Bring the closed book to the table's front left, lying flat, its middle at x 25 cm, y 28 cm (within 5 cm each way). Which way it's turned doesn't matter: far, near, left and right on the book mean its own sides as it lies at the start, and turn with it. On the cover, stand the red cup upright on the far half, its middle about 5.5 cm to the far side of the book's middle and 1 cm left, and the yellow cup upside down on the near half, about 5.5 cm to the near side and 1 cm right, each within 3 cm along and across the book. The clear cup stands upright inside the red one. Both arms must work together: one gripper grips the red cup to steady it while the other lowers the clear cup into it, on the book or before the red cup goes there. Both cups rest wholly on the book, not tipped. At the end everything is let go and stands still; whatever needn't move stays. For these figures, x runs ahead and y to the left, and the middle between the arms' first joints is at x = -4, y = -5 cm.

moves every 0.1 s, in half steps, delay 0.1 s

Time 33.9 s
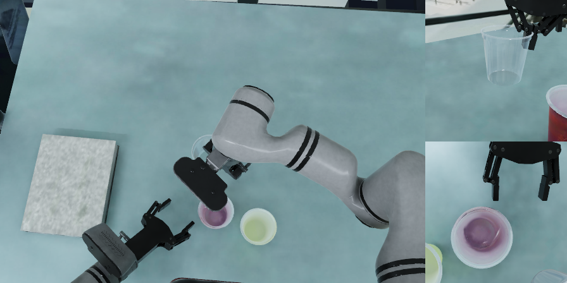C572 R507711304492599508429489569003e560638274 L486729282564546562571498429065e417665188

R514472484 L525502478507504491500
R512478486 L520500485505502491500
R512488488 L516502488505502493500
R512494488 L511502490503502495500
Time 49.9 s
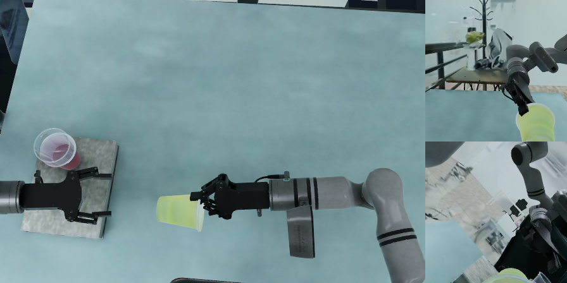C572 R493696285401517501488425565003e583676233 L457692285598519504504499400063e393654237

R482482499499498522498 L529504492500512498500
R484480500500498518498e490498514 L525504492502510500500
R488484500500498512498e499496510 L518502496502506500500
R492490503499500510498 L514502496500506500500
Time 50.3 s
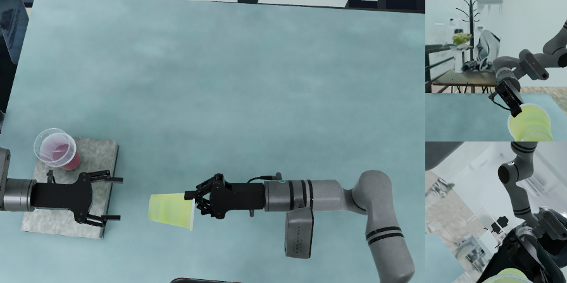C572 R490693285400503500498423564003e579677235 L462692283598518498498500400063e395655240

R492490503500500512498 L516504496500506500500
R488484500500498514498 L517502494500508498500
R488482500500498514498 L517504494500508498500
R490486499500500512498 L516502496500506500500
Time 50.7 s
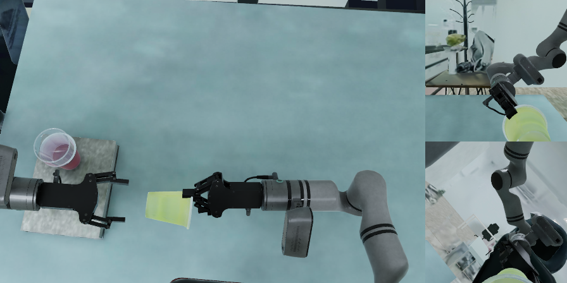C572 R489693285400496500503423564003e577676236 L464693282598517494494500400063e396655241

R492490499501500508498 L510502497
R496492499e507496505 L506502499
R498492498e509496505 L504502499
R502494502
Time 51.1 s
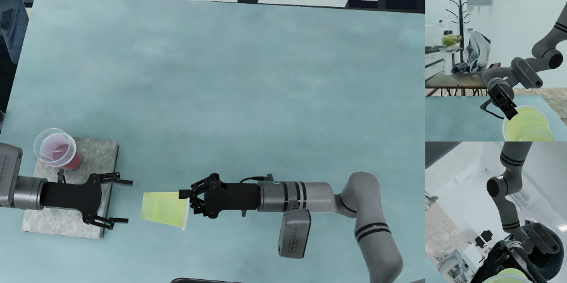C572 R487691285400492500506423563003e576676237 L466692282598517493493500400063e396656242

R500494502
hold
hold
hold
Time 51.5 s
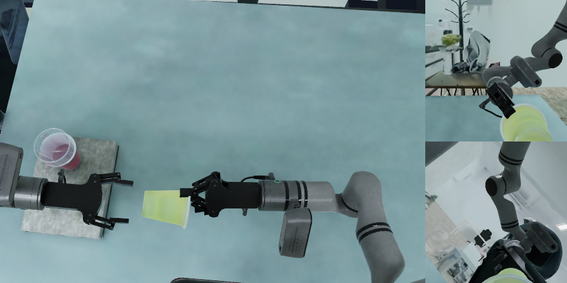C572 R488691285400492500506423563003e577676237 L466693282598518493493500400063e396656242

hold
hold
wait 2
L516504498
L532508496
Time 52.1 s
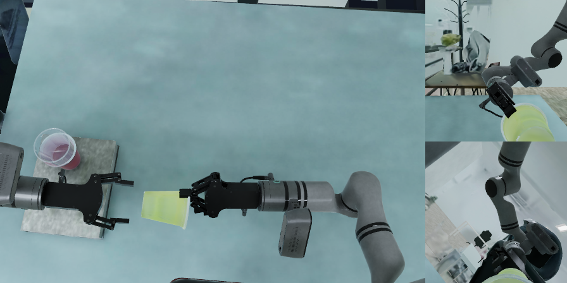C572 R488691285400492500506423563003e577676237 L467693282598518492492500400063e397656242

L540510494
L540512494
L538510495
Re511494507 L534508495
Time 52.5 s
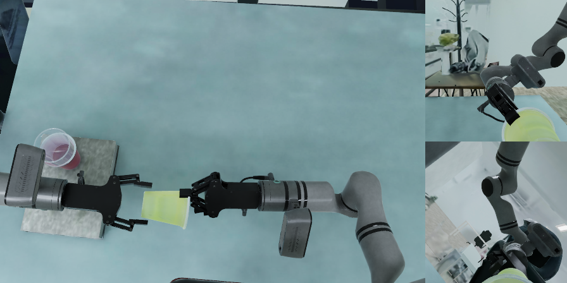C572 R488691285400492500506423563003e577676238 L476694281598518492492500400063e398658240

Re511494507 L518506498500498500476
L504504497500498500476
L498502498500498500485
L496502499500500500486
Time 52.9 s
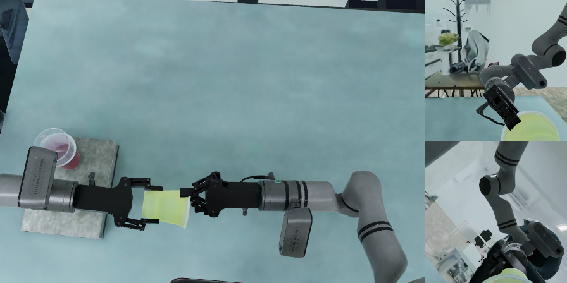C572 R488691285400492500506423563003e578676238 L479695281598518492492500400054e398660239

L496502501500500500486
L498502500500500500486
R500498500500500500517
R500498500500500500517
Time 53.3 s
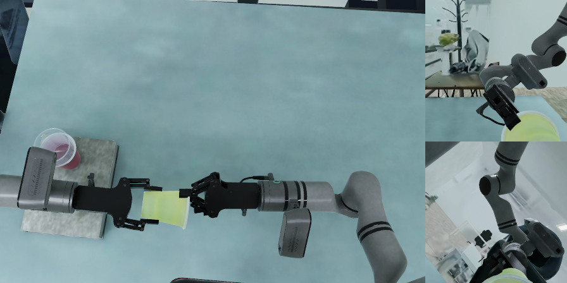C572 R488691285400492500506423563005e578675238 L478695281598517492492500400054e398660239

R500500500500500500513
R500504500
hold
hold
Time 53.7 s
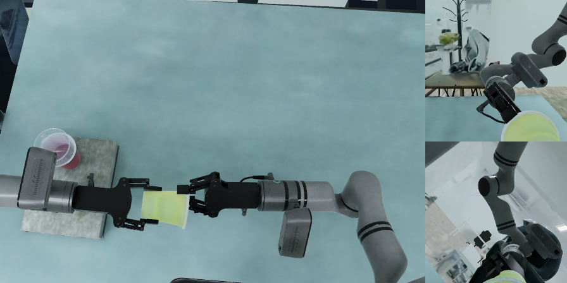C572 R488691285400492500507423563019e579675238 L478695281598518492492500400054e398659239

hold
R516502500 L480498501499500506490
R532504500 L460496504500500514490
R544492500 L446502505504500528490
R550480497 L442512504503500536490
R548468495 L442518506504498540490
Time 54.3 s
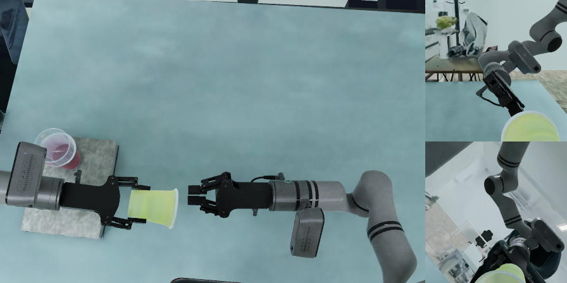C572 R494690285400492500506423563019e582674237 L471695281595530491491500400054e393653239

R543462492 L444520506504498540490e470452484
R535464493 L444518504506498540490e476454485
R532470496 L446520503506498540490
R518482498 L446518505504498542490
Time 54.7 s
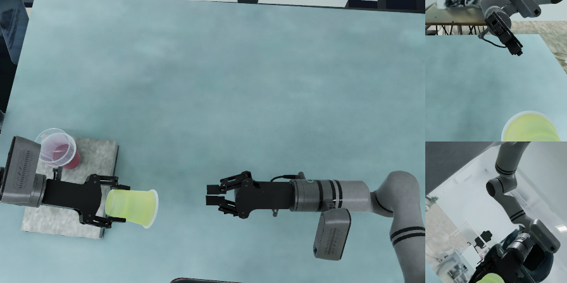C572 R502683283400492500506423563019e588673234 L461698282583555493492500400054e388643237

R508494499 L446518505504500542490
L446516505506502540490
L448516505506500540490
L448516505504500540490
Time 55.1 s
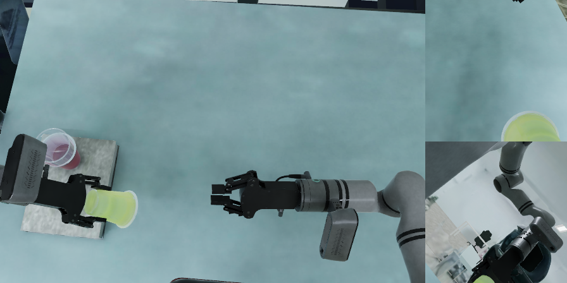C572 R503681283400492500506423563019e590672233 L451702283564577495492500400054e384632237

L447514507504502540490
L449512509506502540490
L450512507506502540490e502470518
L448512507506502540490e505478523
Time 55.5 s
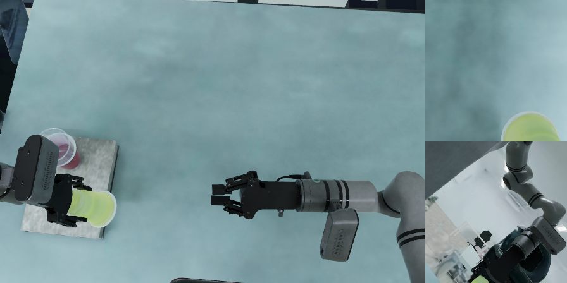C572 R503681283400492500506423563019e590672233 L440706284536593497493499400054e384623241

L448514505506502540490
L450514507506502540490
L450514507504504540490
L463528507502504530490
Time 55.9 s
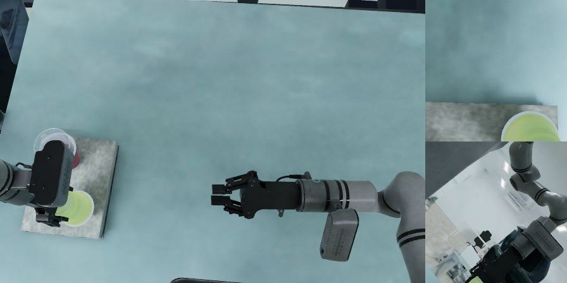C572 R503681283400492500506423563019e590672233 L430709284512599499494500400054e386620246

L478544505502504518490
L492546501501502508490
L502538500
L504520501500500500514
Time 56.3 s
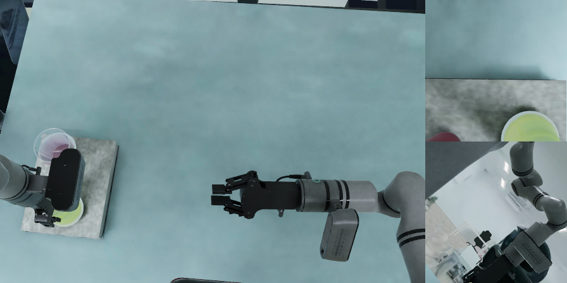C572 R503681283400492500506423563019e590672233 L426717285500600500492500400054e388623250

L500508498500498500511
L498502498500498500508
hold
hold
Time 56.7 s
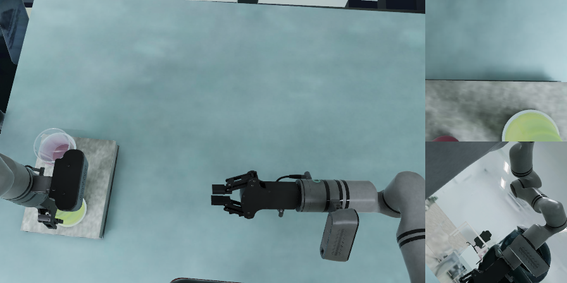C572 R503681283400492500506423563019e590672233 L426718285500600500492500400063e388625251

hold
hold
L500484498
L500466500
L498448502
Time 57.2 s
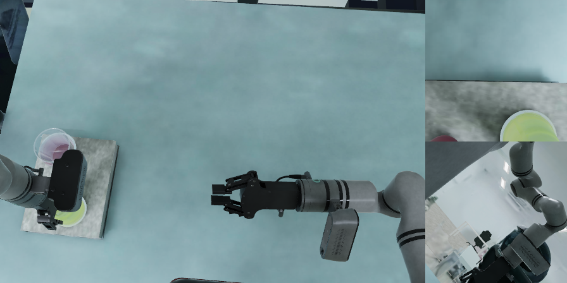C572 R503681283400492500506423563019e590672233 L426716284500600500493500400063e388623250

L501442504
L498462502
L498468502
L500464502
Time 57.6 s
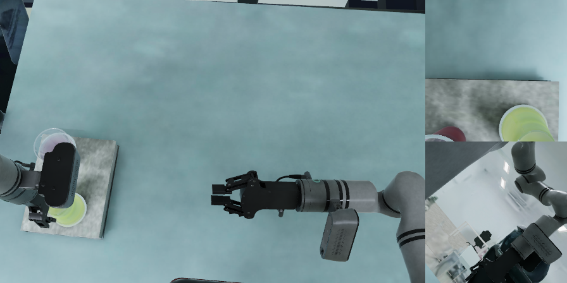C572 R503681283400492500506423563019e590672233 L426707284500600499493499400063e388617250

L501464504
L498472502
L498484502e500500498
L500486502e500502500
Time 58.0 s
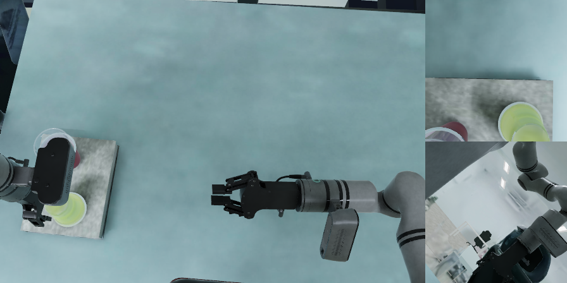C572 R503681283400492500506423563019e590672233 L426701285500600500493500400063e388614249

L500488500
L500486498
L500482500
L500482502
